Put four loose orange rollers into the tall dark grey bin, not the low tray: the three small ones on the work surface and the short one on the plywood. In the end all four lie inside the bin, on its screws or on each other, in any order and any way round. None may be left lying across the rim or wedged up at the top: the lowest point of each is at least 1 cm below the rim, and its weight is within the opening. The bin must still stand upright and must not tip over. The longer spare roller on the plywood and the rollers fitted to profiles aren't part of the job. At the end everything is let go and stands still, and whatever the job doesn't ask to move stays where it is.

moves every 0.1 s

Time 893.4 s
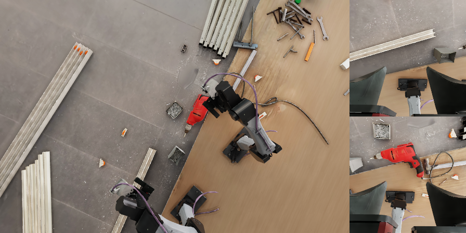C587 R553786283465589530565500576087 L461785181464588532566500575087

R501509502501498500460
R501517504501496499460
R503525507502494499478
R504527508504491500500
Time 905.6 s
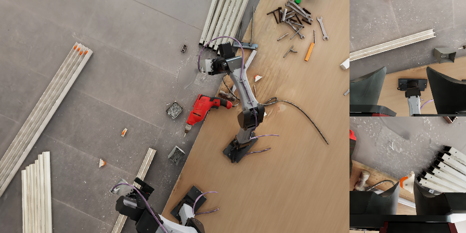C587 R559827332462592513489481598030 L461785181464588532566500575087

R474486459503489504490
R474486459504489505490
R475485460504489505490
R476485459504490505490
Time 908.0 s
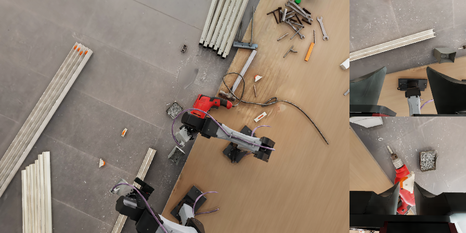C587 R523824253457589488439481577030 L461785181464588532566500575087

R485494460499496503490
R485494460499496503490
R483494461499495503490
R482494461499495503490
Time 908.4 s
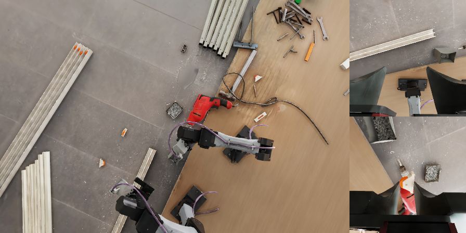C587 R519825239458589483433482572030 L461785181464588532566500575087

R479494461499495503490
R477491461499495504490
R476489461499495504490
R476489461498495504490
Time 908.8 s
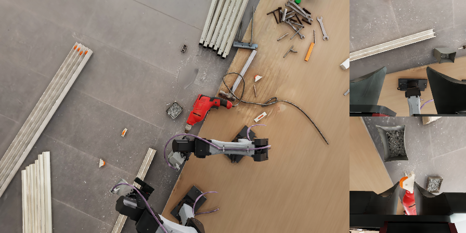C587 R514825227461590479427484566030 L461785181464588532566500575087

R476490460498495504490
R477490461498495504490
R482490472499497504490
R483495477499498503490
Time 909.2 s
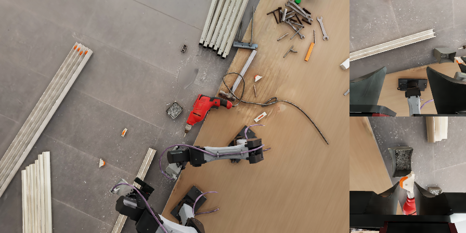C587 R509826216464590476423485561030 L461785181464588532566500575087

R484499480499498503490
R485500482499498503490
R489502487499499502490
R490501491
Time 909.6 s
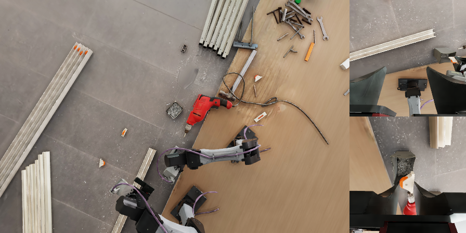C587 R507829213466591475421487560030 L461785181464588532566500575087

R490502492499500503490
R493502493
R496505493500500501490
R497506494
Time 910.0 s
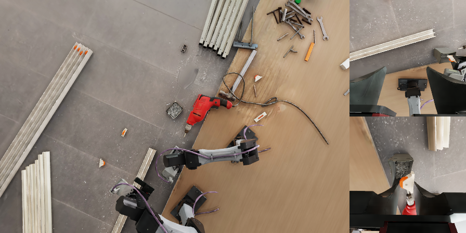C587 R505830212464590475422486560030 L461785181464588532566500575087

R498507494500500500490
R500508495
R501509495
R501506495
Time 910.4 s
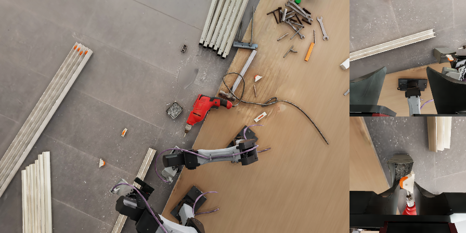C587 R505832212465590475422486560030 L461785181464588532566500575087

R501504495
R500502495
R500502495
R500502495
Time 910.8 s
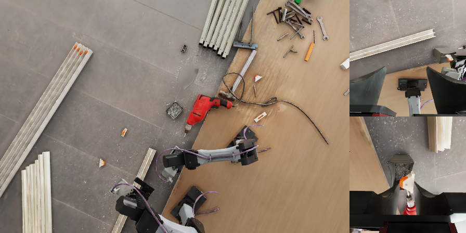C587 R505832212465590475422486560030 L461785181464588532566500575087

R501502496
R501502498
hold
hold
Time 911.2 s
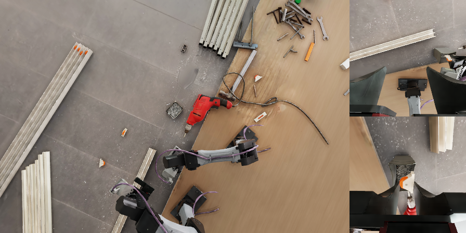C587 R505833211465590475421486560030 L461785181464588532566500575087

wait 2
R501502499500500498490
R501504498
R502507497501500497490
R502508497501500496490
R502509499501500496490
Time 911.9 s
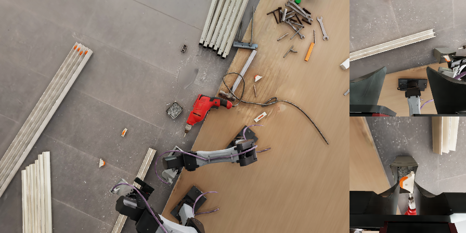C587 R505835210467591475421488560030 L461785181464588532566500575087

R501507500500500497490
R501506500500500497490
R502507501500500497490
R501507500500500497490
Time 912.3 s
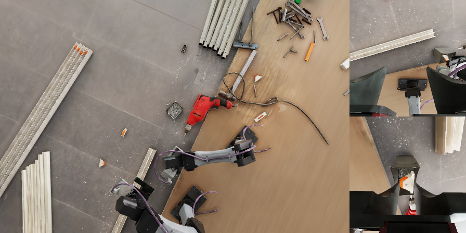C587 R506838210469592476421489560030 L461785181464588532566500575087

R502507500500500497490
R502508500501500496490
R502507501500500497490
R501508501500500497490
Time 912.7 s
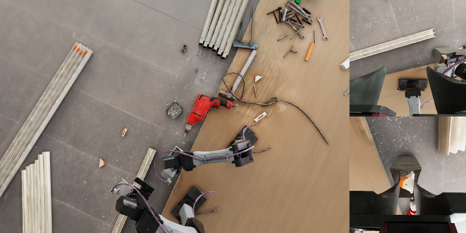C587 R506840210472593476421491560030 L461785181464588532566500575087

R502507501501500497490
R502507501500500497490
R501505501
R501503500
